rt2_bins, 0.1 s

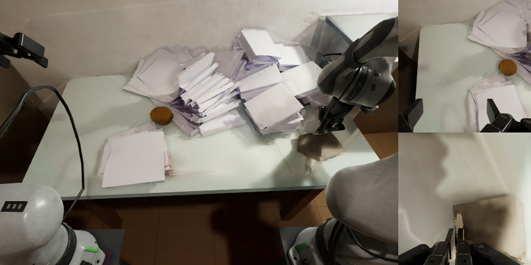R 438 -506 32, -3 6 -100, -98 -19 2, 9. L 351 401 404, 50 -2 -87, -2 -100 1, 88. Camera -107 -3 709, 62 -1 -78, -1 -100 0

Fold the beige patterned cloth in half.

0 129 128 126 127 128 129 254 128 128 128 128 128 128 0
